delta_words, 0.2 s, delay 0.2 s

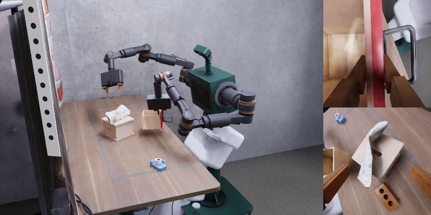R -309 570 1818, 11 79 -60, -95 26 17, 72. L -6 673 1724, 7 92 40, 100 -7 -2, 15. Camera 817, 0 34 94, 100 0 0

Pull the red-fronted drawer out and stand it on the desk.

R left 1 down 4 near 1 tipaway 0 L right 34 down 33 near 97 tipaway 2 cw 15 tipleft 3 close 15
